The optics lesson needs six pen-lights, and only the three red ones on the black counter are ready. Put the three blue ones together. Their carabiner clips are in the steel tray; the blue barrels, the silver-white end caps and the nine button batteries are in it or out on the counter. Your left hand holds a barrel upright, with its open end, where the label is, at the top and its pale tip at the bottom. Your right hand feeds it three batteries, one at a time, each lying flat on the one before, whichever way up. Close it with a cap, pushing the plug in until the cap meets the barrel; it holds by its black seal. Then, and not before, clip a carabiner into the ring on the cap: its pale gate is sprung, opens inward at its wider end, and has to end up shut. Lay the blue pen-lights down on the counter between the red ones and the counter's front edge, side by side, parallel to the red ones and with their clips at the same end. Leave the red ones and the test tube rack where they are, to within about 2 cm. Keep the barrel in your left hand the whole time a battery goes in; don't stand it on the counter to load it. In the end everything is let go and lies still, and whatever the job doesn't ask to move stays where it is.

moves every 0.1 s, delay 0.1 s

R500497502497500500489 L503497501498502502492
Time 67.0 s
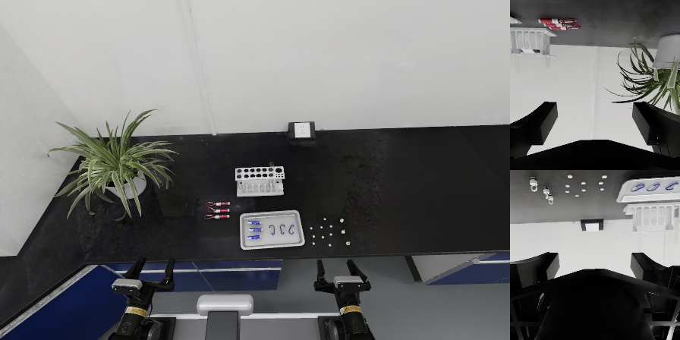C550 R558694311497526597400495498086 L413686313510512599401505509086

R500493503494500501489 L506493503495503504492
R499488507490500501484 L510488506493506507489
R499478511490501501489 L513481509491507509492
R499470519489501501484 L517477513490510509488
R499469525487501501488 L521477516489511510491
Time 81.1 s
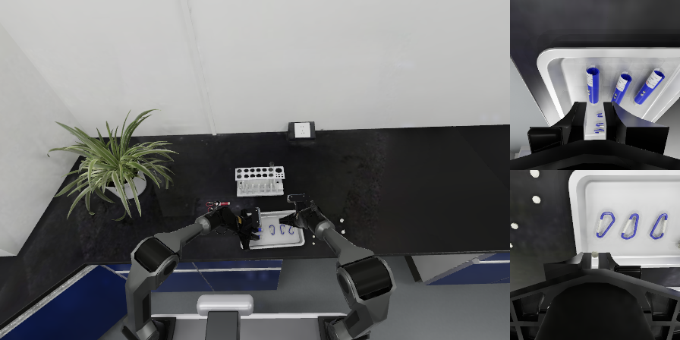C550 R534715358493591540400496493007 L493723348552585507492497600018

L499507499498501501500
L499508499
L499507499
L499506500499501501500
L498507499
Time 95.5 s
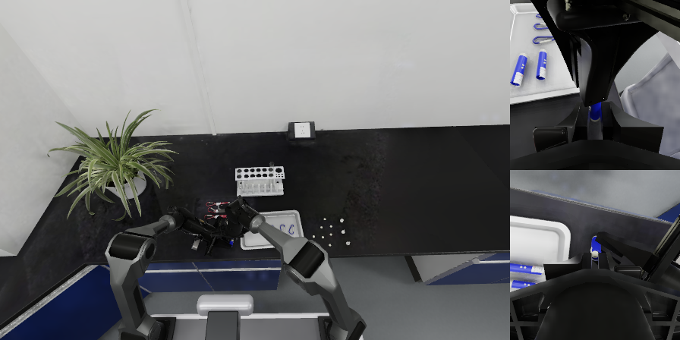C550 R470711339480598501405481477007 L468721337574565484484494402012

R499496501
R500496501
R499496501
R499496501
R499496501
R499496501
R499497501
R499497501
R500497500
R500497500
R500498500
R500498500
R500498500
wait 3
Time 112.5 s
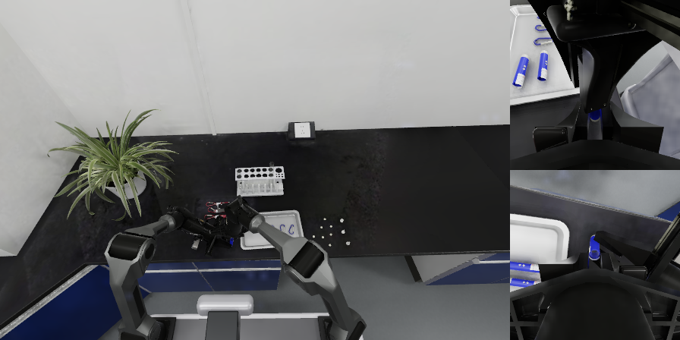C550 R469711340479598502405480476014 L468721337575565484484494401012

R514483509504504502500
R525489518505508501500
R534495525505511500500
R527498521504509500500
R528500520504509499500
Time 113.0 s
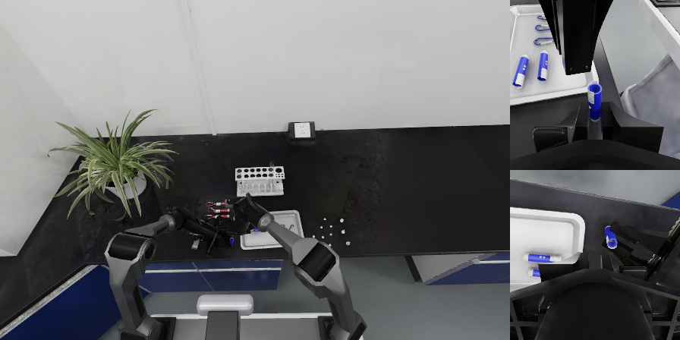C550 R477707343479597508404481482014 L468721337575565484484494401012

R531501520504510499500
R534501522504511499500
R538502523505511498500
R540503522506511498500
R542504521506512498500
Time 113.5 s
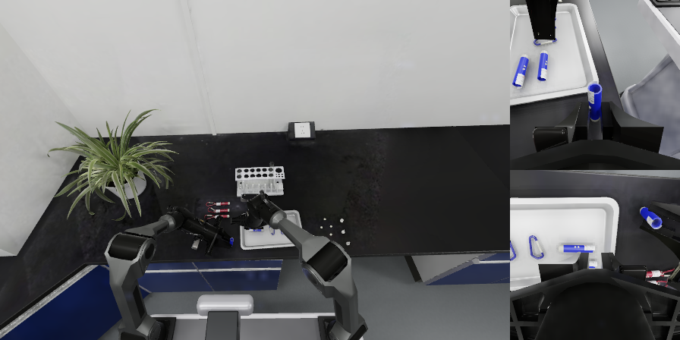C550 R490709350483597515402484494014 L468721337575565484484494401012

R544504519505512498500
R545504518505512498500
R545505517505511497500
R545506514505511497505
R546507512505511497505
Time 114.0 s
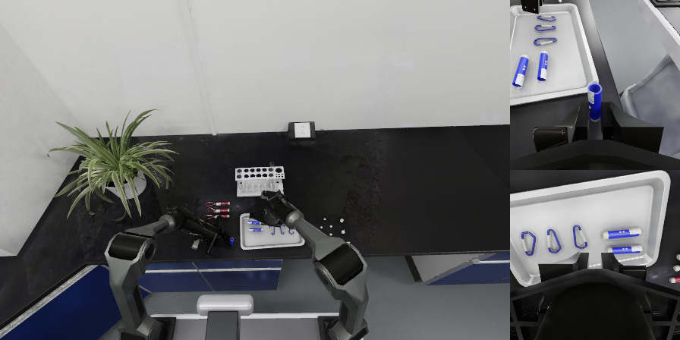C550 R508711354489597522401487508015 L468721337575565484484494401012

R546507511505511497500
R546507509505510497500
R546508507505510497500
R546508505505510497500
R546510503505510497500
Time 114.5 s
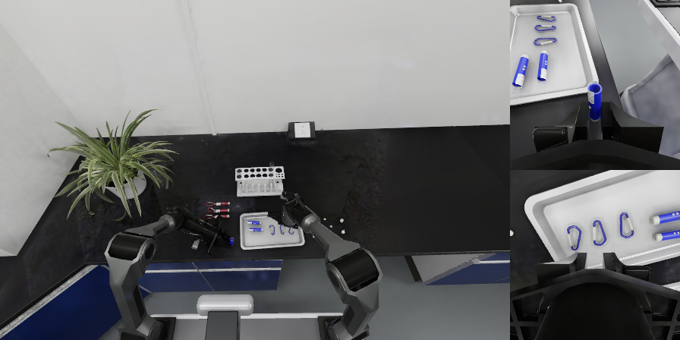C550 R526714355496596528403490522018 L468721337575565484484494401012

R546510500504510497500
R544511499504509497500
R529508501503506497500
R525508501502505498500
R524508500502505498500
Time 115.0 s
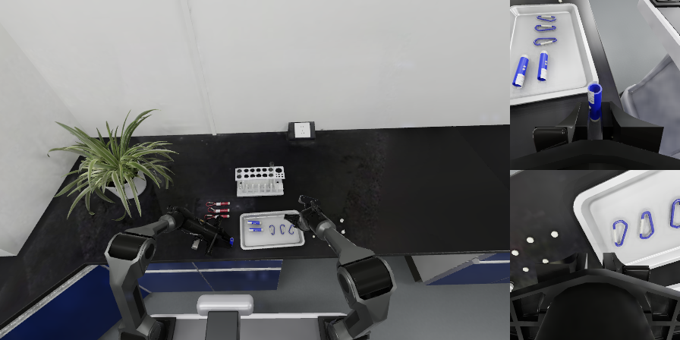C550 R541717353503595532406492533018 L468721337575565484484494401012

R525509498501505498500
R523509498501504498500
R517507500501503498500
R513508501
R511509502500502498500
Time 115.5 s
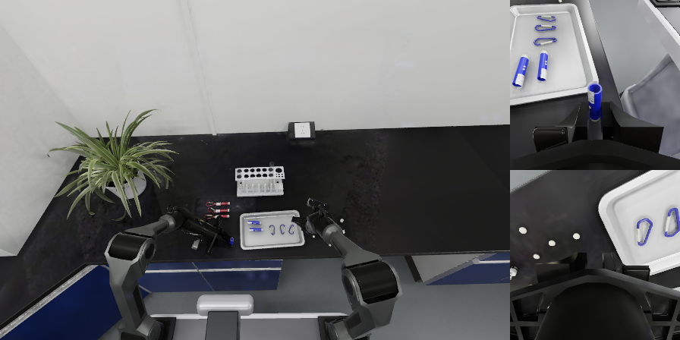C550 R548719351506594533408493537018 L468721337575565484484494401012

R510510502
R510510502499502498500
R510511501
R511512501498502499500
R509511501
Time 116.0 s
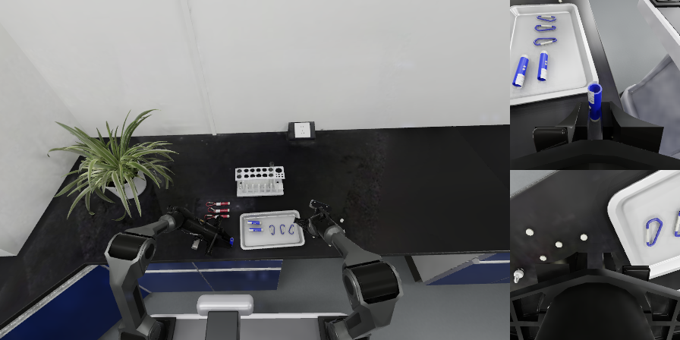C550 R551720350507594533408493539018 L468721337575565484484494401012

R507510502
R504510502
R504509502
R504509502
R504509502
R503507502
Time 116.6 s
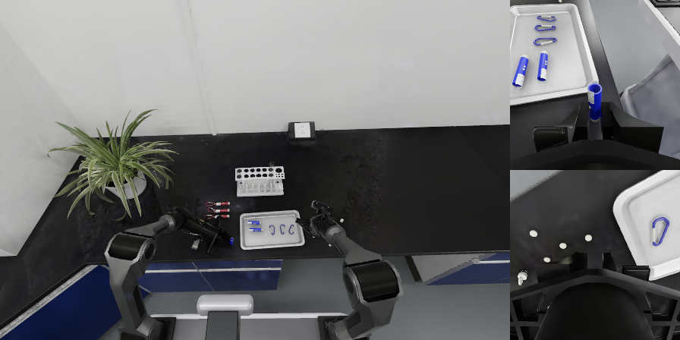C550 R552721350508594532409493541018 L468721337575565484484494401012

R501504502
R501501502
hold
hold
hold
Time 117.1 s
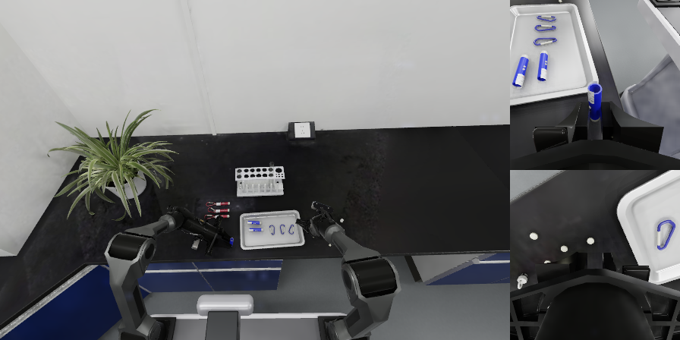C550 R553723350508595531409494541018 L468721337575565484484494401012

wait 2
R500505499498500499500
R500511498496500499500
R500515496495500499500
R500516494494500499500
R500514494495500499500
R500513494495500499500
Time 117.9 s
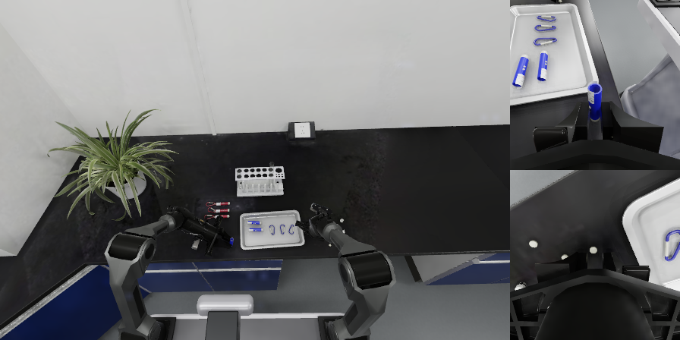C550 R553728349509596526409498540018 L468721337575565484484494401012

R500508496497500500500
R500506496
R500507495497500500488
R500506495497501500488
R499507494497501500495
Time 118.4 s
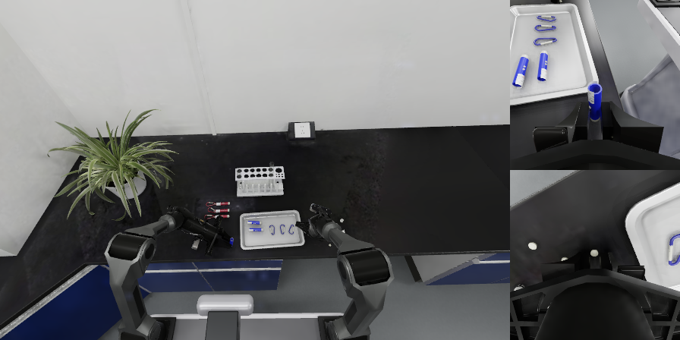C550 R553729349510596525408499540012 L468721337575565484484494401012

R499506494
R499506494
R499506494
R499506494
R499506494
R497493496502501501500
R496479498506500502500
R483471503506497503500
R471467509506495503500
R461472510503493504500
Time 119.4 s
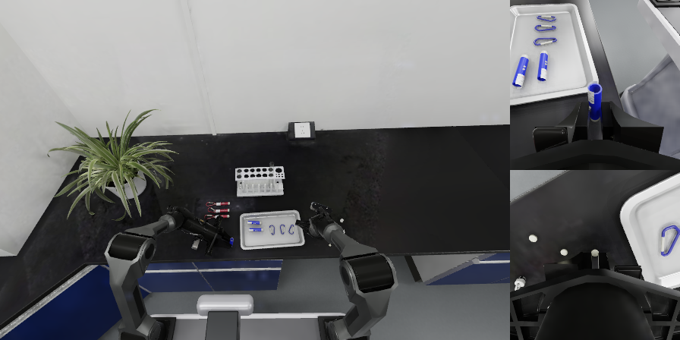C550 R552724350508595529408496538007 L468721337575565484484494401012

R457475510501492504500
R460479508500492503500
R459483505498492503500
R457486503497491503500
R457487501497491503500
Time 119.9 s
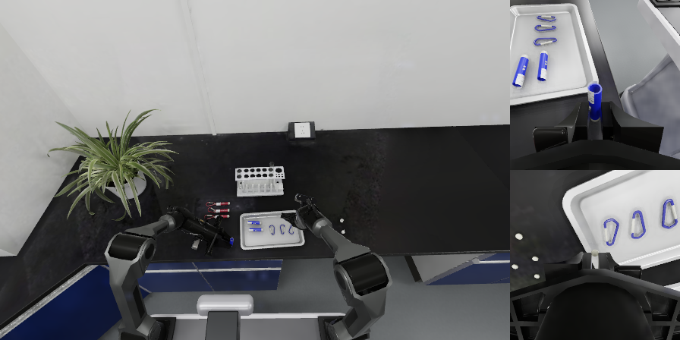C550 R536716355501595531404492528007 L468721337575565484484494401012

R456487499497491504500
R455488497497491504500
R456488496497491504500
R456488493496490504500
R455487491496490504500
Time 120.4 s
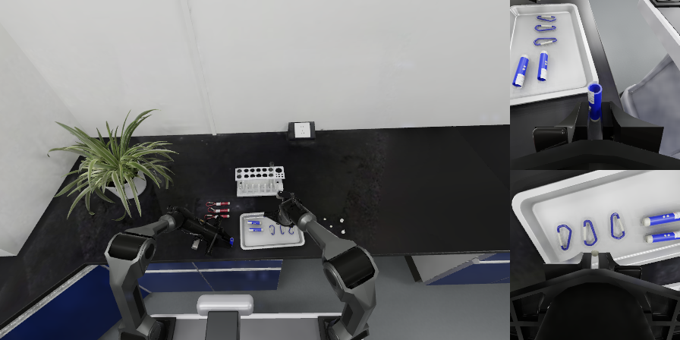C550 R519713356494596527402489516007 L468721337575565484484494401012

R456487490496490504500
R455486488496490504500
R455486485496490504500
R457486484496490504500
R457486482496489504500
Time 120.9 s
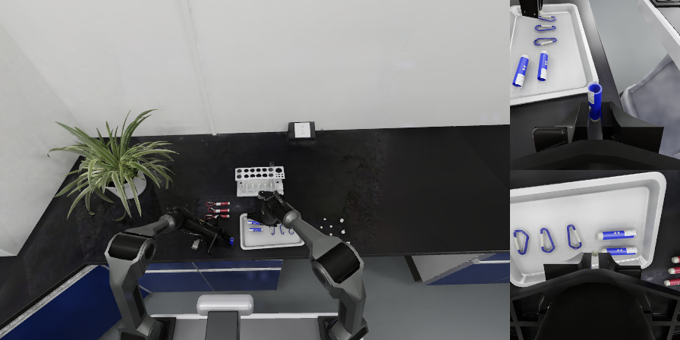C550 R502711354487597520401487502007 L468721337575565484484494401012

R456486480496489504500
R459486479496490504500
R459486477496490504500
R461485476496490504500
R467486478496491504500
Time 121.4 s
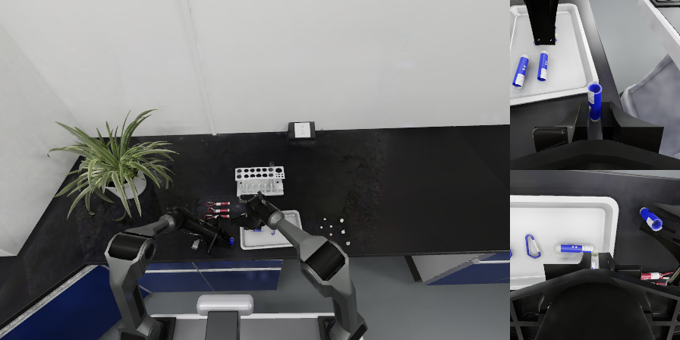C550 R486709349483598514402484489007 L468721337575565484484494401012

R472487480496492504500
R476487482496493504500
R479487483497494504500
R482487484498495503500
R486487486498496503500
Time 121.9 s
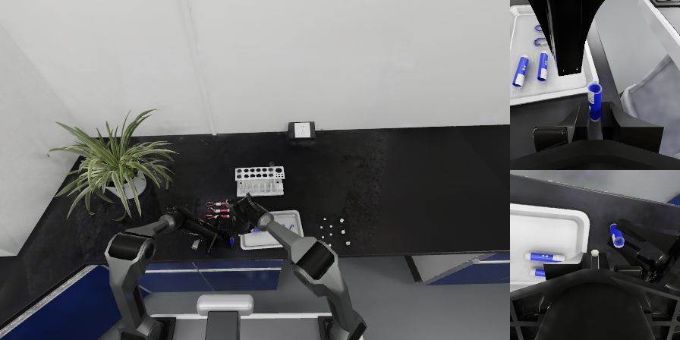C550 R476709344480598508404482480007 L468721337575565484484494401012

R488488488498497503500
R489490489498497503500
R489491489498497503500
R488491488498497503500
R488490488498497503500
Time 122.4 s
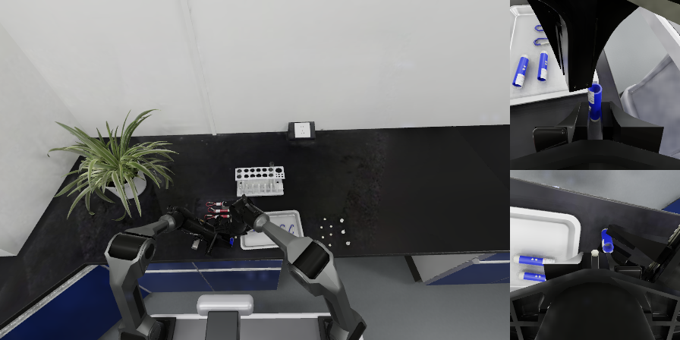C550 R473711342480598506404481478007 L468721337575565484484494401012

R490489489498498503500
R492487490499498503500
R494486491499499503500
R495486491499499503500
R495486491
R495486491
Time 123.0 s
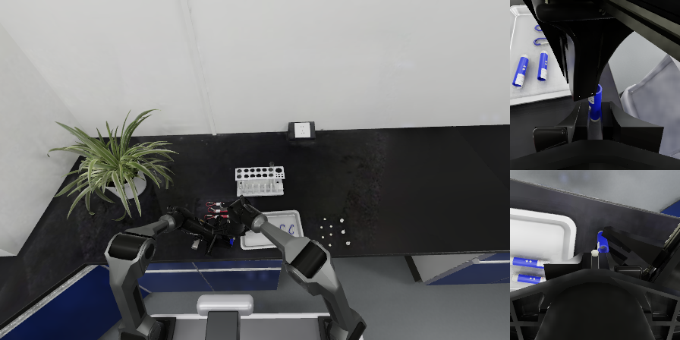C550 R472711342480598505405481477007 L468721337575565484484494401012

R496487493
R497489495
R498492498
R500496500
hold
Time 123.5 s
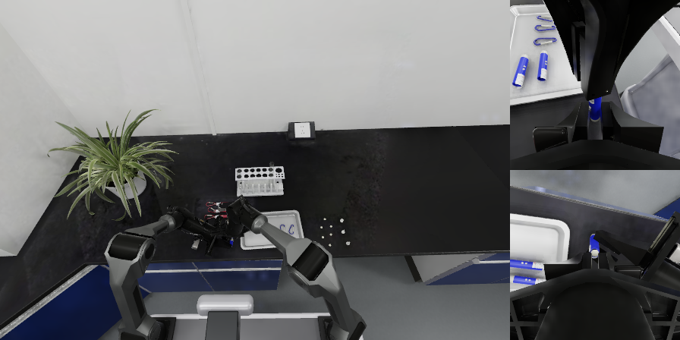C550 R470708339477597503405479476007 L468721337575565484484494401012

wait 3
R500503502500500499500
R500506503499500499500
R500506503
R501507502
R502507502
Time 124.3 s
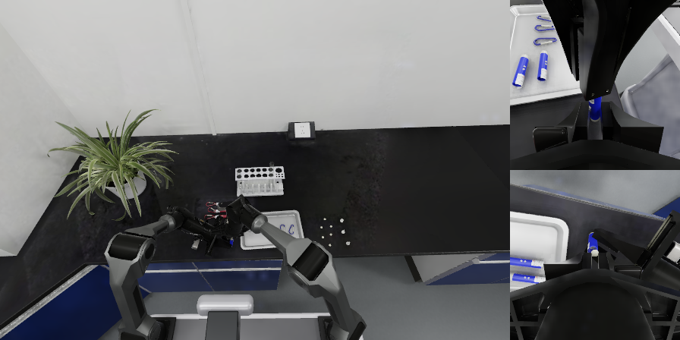C550 R470708339477597504406479475007 L468721337575565484484494401012

R502506502
R502506502
R501507502
R502508501499501498500
R501509501498501498500
R501509501
